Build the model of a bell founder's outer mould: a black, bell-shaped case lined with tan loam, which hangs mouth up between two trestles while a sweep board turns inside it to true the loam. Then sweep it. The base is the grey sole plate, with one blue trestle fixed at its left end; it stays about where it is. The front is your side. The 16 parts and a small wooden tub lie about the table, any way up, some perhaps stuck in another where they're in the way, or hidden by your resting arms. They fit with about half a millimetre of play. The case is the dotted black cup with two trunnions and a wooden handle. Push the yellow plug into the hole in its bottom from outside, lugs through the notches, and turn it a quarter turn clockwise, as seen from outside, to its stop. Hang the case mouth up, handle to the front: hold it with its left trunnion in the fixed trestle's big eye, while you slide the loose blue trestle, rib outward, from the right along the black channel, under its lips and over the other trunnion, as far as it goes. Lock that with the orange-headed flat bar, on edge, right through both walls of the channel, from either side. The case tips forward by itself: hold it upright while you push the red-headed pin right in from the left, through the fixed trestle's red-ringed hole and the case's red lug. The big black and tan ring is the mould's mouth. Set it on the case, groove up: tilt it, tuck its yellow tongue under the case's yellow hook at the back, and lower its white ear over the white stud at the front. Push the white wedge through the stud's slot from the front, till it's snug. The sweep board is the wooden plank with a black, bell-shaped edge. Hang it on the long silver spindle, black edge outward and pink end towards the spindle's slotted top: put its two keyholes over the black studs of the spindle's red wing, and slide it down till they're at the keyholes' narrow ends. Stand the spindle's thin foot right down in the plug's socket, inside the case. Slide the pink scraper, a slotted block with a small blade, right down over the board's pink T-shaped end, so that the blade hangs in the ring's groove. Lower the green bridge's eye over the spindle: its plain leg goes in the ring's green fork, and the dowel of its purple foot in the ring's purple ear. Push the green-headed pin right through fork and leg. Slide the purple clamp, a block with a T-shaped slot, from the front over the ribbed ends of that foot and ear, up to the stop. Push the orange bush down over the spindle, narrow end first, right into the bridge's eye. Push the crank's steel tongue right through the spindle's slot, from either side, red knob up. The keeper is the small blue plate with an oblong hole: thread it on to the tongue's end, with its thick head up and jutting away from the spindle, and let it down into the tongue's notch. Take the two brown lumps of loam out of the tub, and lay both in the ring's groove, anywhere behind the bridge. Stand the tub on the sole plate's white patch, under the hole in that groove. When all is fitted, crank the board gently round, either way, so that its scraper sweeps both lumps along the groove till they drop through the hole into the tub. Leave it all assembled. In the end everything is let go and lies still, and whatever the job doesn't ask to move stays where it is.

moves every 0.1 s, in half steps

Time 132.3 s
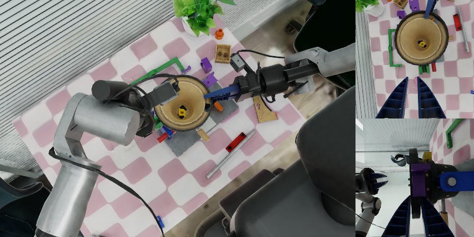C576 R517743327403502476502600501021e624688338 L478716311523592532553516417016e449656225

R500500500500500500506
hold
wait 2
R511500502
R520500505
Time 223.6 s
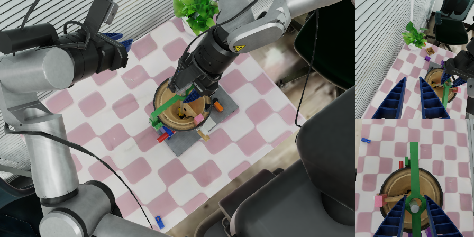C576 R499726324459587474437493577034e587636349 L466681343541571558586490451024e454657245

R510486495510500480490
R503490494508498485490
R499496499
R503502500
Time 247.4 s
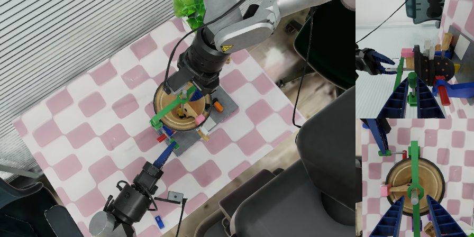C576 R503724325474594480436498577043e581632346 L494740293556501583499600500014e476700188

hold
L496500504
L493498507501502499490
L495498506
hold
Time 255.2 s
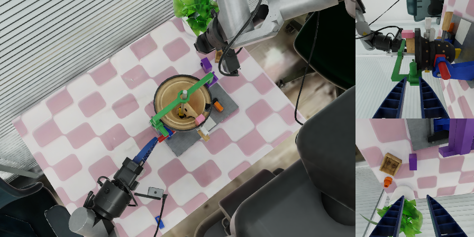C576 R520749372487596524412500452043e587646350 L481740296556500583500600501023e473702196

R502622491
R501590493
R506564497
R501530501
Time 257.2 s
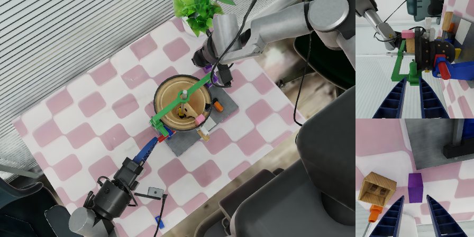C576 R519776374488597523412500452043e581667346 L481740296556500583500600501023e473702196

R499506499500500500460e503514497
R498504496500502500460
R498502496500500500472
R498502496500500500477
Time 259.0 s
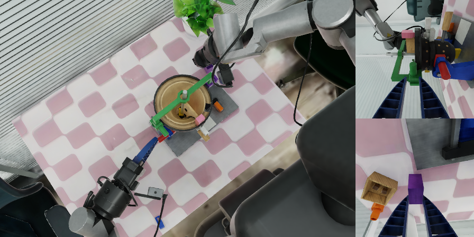C576 R520773374488597522413500451024e584666347 L481740296556500583500600501023e473702196

R527448524500482500490
R550458540500472500490
R572478543501468501490
R575492536501464501490
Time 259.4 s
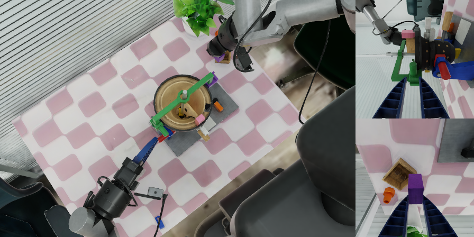C576 R530766380482597519426500432024e596659351 L481740296556500583500600501023e473702196

R552502487500464497490
R514498443499464499490
R484508416499462501490
R481518426500466500490
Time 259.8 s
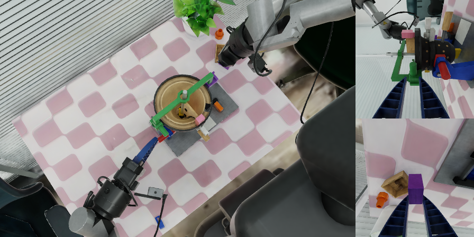C576 R533768370479597514446500416024e602658352 L481740296556500583500600501023e473702196

R486526450499476499490
R492528476500484500490
R500516497503492500490e503520497
R500504500e506512500
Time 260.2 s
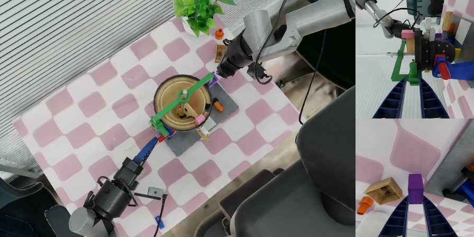C576 R531772364478597511455500411024e601661352 L481740296556500583500600501023e473702196

hold
hold
hold
hold
hold
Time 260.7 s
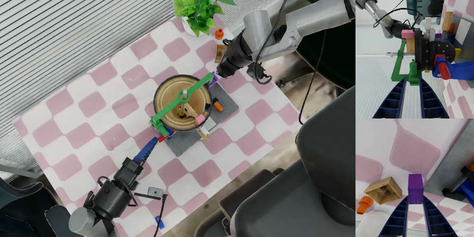C576 R531772364478597511455500411024e601662352 L481740296556500583500600501023e473702196

hold
R500510500
R501520499500502503490
R501522496
R503520497
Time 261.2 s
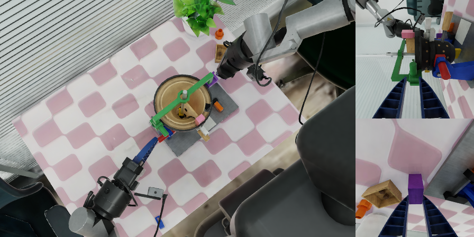C576 R531775364477596512454500411024e601663351 L481740296556500583500600501023e473702196

R500514500
R500512500
R500508500
R500504500
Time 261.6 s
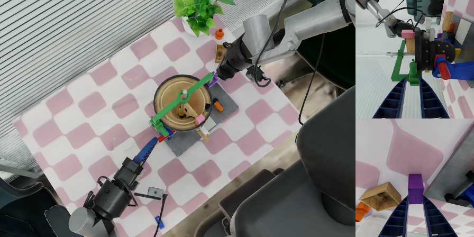C576 R531776364477596512454500411024e601664351 L481740296556500583500600501023e473702196

hold
hold
R501502499500500500514
R501502499500500500511
R500502500500500500509
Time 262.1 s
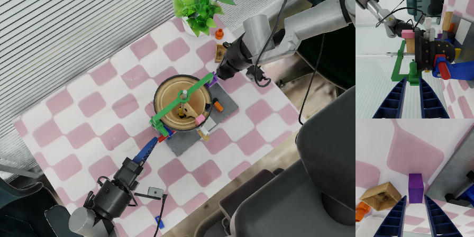C576 R531776365476596512454500411034e601664351 L481740296556500583500600501023e473702196

hold
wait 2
R504490496
R507476495
R512450495
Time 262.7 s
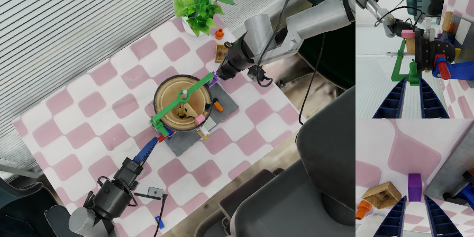C576 R533773364477597512454500411034e602662352 L481740296556500583500600501023e473702196

R517430493
R507452495
R500482500
hold
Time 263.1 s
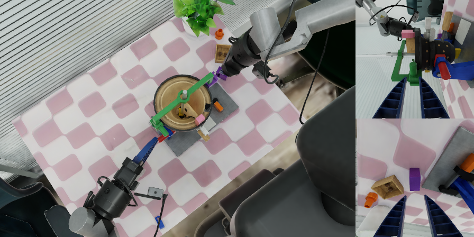C576 R534766363476596512454500411034e606657352 L481740296556500583500600501023e473702196

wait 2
R511498494500502500507
R521500489500504500507
R526504486501504499500
R528504484
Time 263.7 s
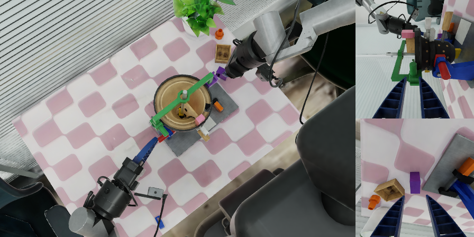C576 R537766361477596513452500412040e608657352 L481740296556500583500600501023e473702196

R518504489
R508502497
hold
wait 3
R497522503
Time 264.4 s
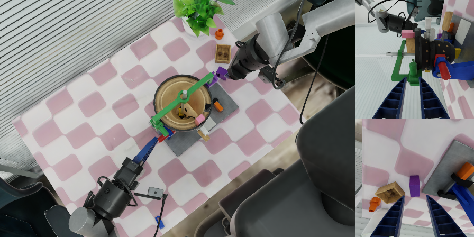C576 R539766361477596513452501412040e609657352 L481740296556500583500600501023e473702196

R493540505
R492544503
R492538503
R493530505
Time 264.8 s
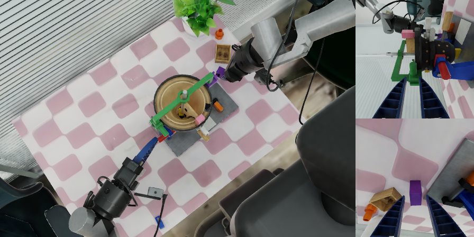C576 R537774362477596513452501412040e606662352 L481740296556500583500600501023e473702196

R494524503
R496516502
R496512499
R497506500501500501460
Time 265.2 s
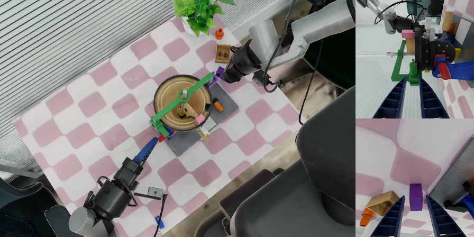C576 R537777362477596514452501412034e605664351 L481740296556500583500600501023e473702196

R497502500501500501460
R498502496499500501474
R498502496497500500477
R498502496499500499477
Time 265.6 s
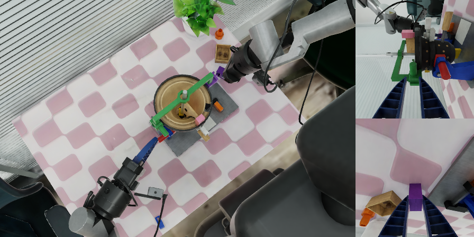C576 R536777362477596514452501412024e605664351 L481740296556500583500600501023e473702196

R499502499500500500477
Re504508498
hold
hold
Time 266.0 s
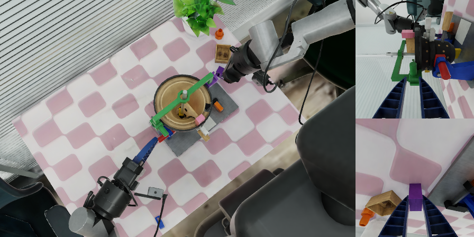C576 R536777362477596514452501412024e605665351 L481740296556500583500600501023e473702196

hold
hold
R501494499
R501488499
R500466497500496500490
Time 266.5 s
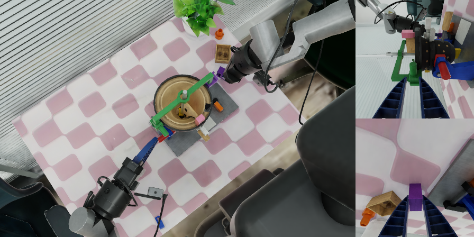C576 R537775361477597513453501412024e606663351 L481740296556500583500600501023e473702196

R494446497500490500490
R491420495501474501490
R492402490501458501490
R492390488501450501490
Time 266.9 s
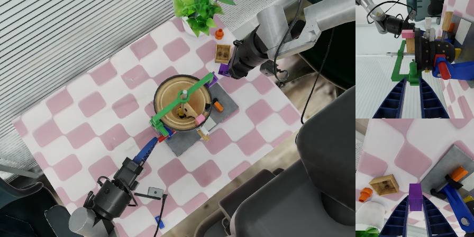C576 R537760358476597507475500403024e611652352 L481740296556500583500600501023e473702196

R491384486503446503490
R489384485503442503490
R489388482503442503490
R487414469503444503490
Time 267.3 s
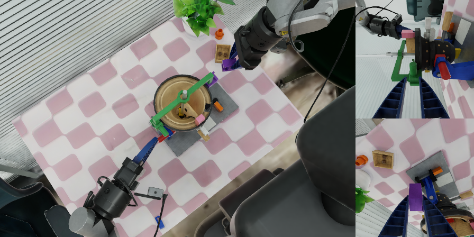C576 R536739353475597497518501402024e615641351 L481740296556500583500600501023e473702196

R488440457503444503490
R490482440501444501490
R488512433500444500490
R486532441499456499490
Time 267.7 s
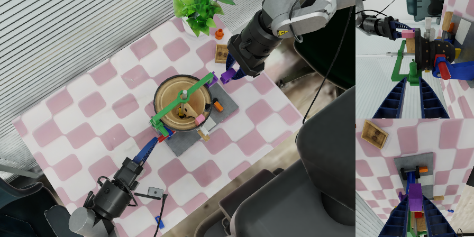C576 R534736342478597488555502417024e613641352 L481740296556500583500600501023e473702196

R483534463499468501490
R484522491500482500490
R485508505
R490500508
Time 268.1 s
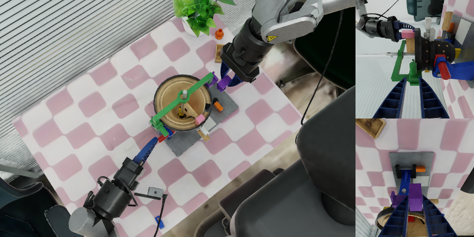C576 R532740339480597485565502424024e608644352 L481740296556500583500600501023e473702196

R494498503
R497498500
R497498500
R497498500
R497498500
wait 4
R499500501500502503490
R497502503
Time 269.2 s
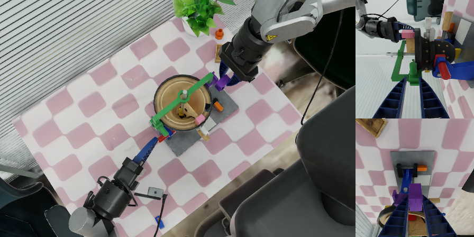C576 R531740340478597485564503423024e608644352 L481740296556500583500600501023e473702196

hold
hold
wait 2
R499500504
R497500506499502501490
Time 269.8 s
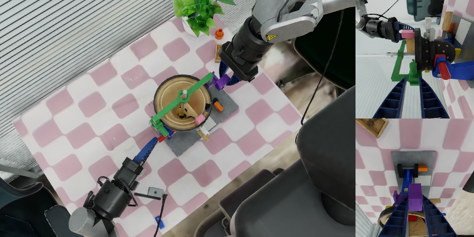C576 R531740340478596485564503423024e609644352 L481740296556500583500600501023e473702196

R495500506
R495500506
R496500504
R496500504
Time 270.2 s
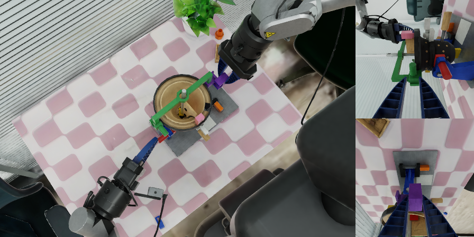C576 R530740341477596485563503423024e608644352 L481740296556500583500600501023e473702196

R496500504
R495500506
R495500509
R492500512
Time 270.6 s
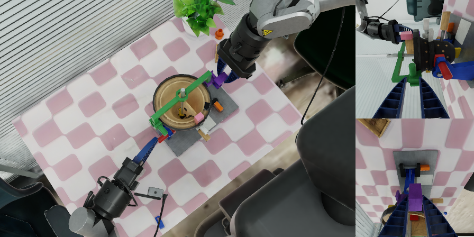C576 R529740342478596484564502423024e607645352 L481740296556500583500600501023e473702196

R500500500
R500500500500500500490
hold
hold
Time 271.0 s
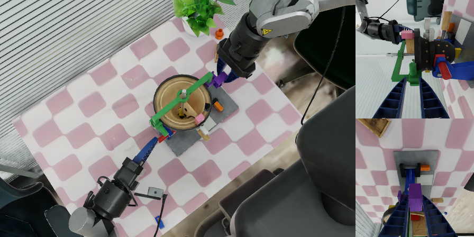C576 R529740342478596484564502423024e607645352 L481740296556500583500600501023e473702196

hold
hold
hold
R497500503
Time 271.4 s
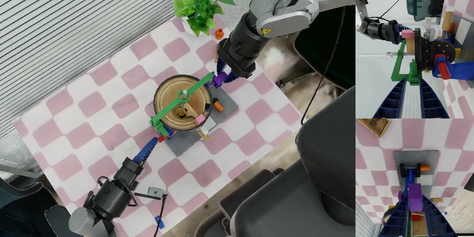C576 R529740342478596484564502423024e607645352 L481740296556500583500600501023e473702196

R495500506
R495500506
R495500506
R493500507
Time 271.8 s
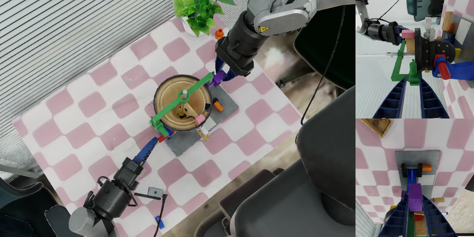C576 R528740344478596484564502423024e606645353 L481740296556500583500600501023e473702196

R493500507
R495500506
R495500506
R495500506
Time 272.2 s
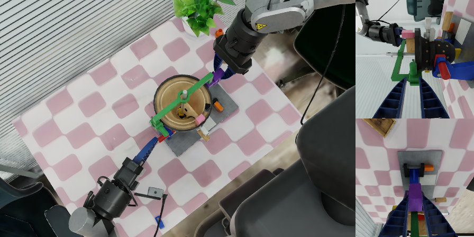C576 R527740345478596484564502423024e605646353 L481740296556500583500600501023e473702196

R495500506
R496500504
R496500504
R495500506
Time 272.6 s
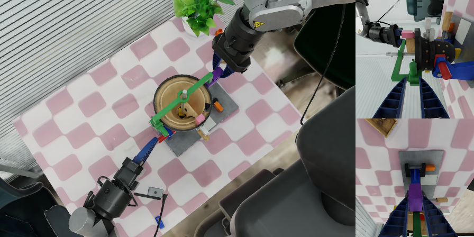C576 R526740346478596484564501423024e604646353 L481740296556500583500600501023e473702196

R496500504
hold
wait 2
R497500503
R496500504
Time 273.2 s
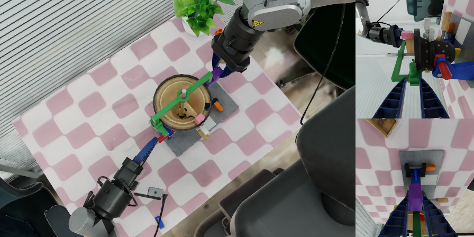C576 R526740346479596484564501423024e604646353 L481740296556500583500600501023e473702196

R495500506
R493500507
R495500506
R500500500500500500490
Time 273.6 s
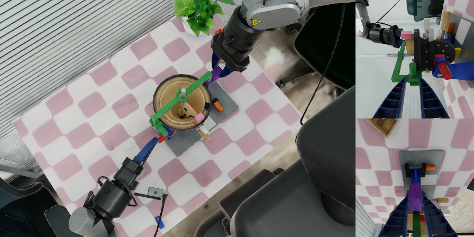C576 R526740346479596483564501423024e603647353 L481740296556500583500600501023e473702196

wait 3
R500500500500500500514
R500500500500500500509
R500500500500500500507
hold
